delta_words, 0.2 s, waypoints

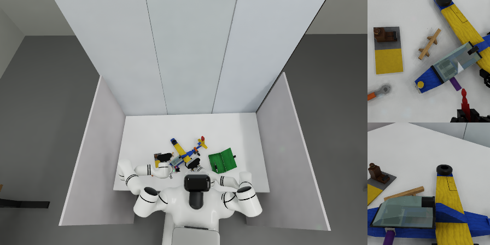R 13 1460 413, -38 75 54, 80 -3 60, 50. L -86 1399 325, 16 97 16, 98 -18 12, 12. Camera 1522, -2 89 46, 100 2 0

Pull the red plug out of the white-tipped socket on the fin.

R right 0 tipright 1 close 42 L right 1 down 2 near 18 tipnear 1 ccw 3 tipright 2 close 12
